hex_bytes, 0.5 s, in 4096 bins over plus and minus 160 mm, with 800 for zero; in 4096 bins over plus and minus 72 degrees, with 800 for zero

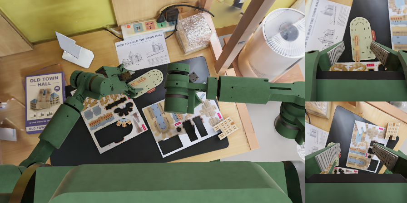R 116 999 306, 16 98 14, 60 2 -80, 83. L -68 1126 385, 46 85 27, 43 6 -90, 70. Camera 1160, 0 97 26, 100 0 0

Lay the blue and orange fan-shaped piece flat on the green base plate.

80080080080080080000F8777EC735800800800274
